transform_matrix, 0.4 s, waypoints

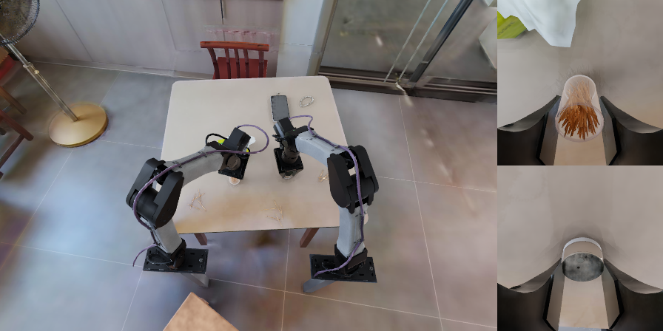R 341 -105 20, 18 3 -98, 24 -97 1, 39. L 315 102 47, 42 -10 -90, -26 -97 -1, 41. Camera -163 19 920, 51 3 -86, 5 -100 -1
right matrix: 0.955 0.236 0.179 0.341 0.234 -0.972 0.034 -0.105 0.182 0.009 -0.983 0.020; gripper: 0.039
left matrix: 0.872 -0.256 0.416 0.315 -0.235 -0.967 -0.103 0.102 0.429 -0.008 -0.903 0.047; gripper: 0.041

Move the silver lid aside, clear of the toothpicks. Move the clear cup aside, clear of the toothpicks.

right matrix: 0.963 0.197 0.186 0.371 0.193 -0.980 0.039 -0.133 0.190 -0.002 -0.982 0.060; gripper: 0.000
left matrix: 0.864 -0.255 0.434 0.342 -0.229 -0.967 -0.113 0.065 0.448 -0.002 -0.894 0.090; gripper: 0.000
